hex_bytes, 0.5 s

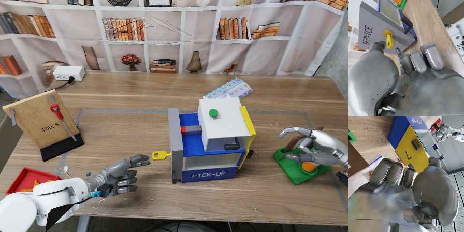R 333 572 339, -93 37 -1, 1 -1 -100, 58, tips -64 -122 239, -60 -192 240, -21 -135 138, -1 -137 134, 13 -143 127. L -84 625 320, 96 -2 28, -1 99 12, 31, tips -65 145 218, -64 186 218, -33 154 123, -15 157 118, 1 164 112. Camera 789, 0 78 63, 100 0 0

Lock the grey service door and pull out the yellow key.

8008008008008008005EE80080080080080080080080080080080080080080080079B8428877FF7D6699A70800800800800800800800800800800800800800800800
